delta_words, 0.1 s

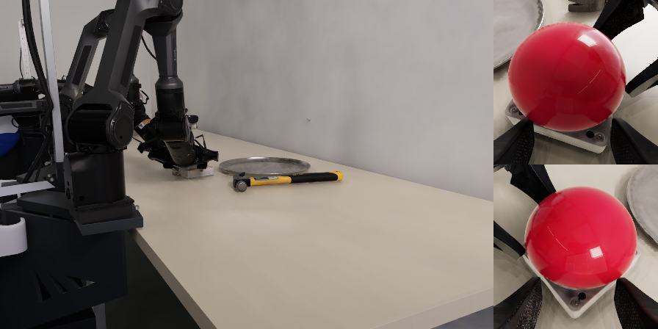R -148 207 1101, 3 53 85, 100 1 -5, 56. L -188 206 1175, 68 58 -46, -55 -1 -83, 56. Camera 240, 0 18 98, 100 0 0

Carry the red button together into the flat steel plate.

R left 16 up 18 away 18 tipaway 5 ccw 4 tipright 1 close 1 L right 4 up 10 near 19 tipnear 1 cw 4 tipright 3 close 1
